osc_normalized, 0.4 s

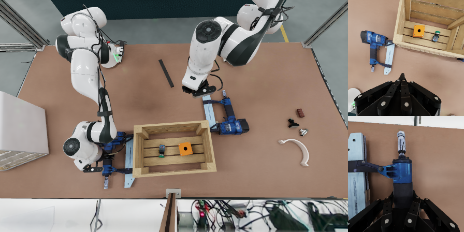R 779 -406 29, 9 -2 -100, 7 -100 3, 55. L 479 117 315, -1 0 -100, 27 -96 0, 0. Camera 824 27 937, -34 -2 -94, 0 100 -2

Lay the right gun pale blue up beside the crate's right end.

[0.000, 0.002, 0.001, 0.000, 0.000, 0.000, 0.70, 0.000, 0.000, 0.000, 0.000, 0.000, 0.000, 0.99]
